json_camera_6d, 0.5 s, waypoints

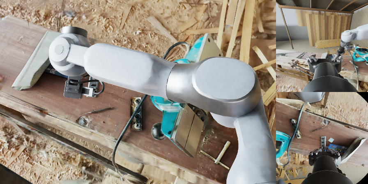R -146 -47 1013, -1 12 99, -100 -9 0, 18. L -383 68 728, 16 -74 65, 99 15 -7, 90. Camera 941, 0 -44 -90
{"right": {"position": [-0.146, -0.047, 1.013], "rotation": [-0.086, 0.989, -0.123, -0.996, -0.087, -0.002], "gripper": 0.018}, "left": {"position": [-0.383, 0.068, 0.728], "rotation": [0.043, -0.652, -0.757, 0.986, 0.152, -0.075], "gripper": 0.090}}

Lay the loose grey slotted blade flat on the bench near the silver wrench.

{"right": {"position": [-0.145, -0.048, 1.013], "rotation": [-0.078, 0.989, -0.122, -0.997, -0.078, -0.002], "gripper": 0.020}, "left": {"position": [-0.383, 0.068, 0.728], "rotation": [0.043, -0.652, -0.757, 0.986, 0.152, -0.075], "gripper": 0.090}}
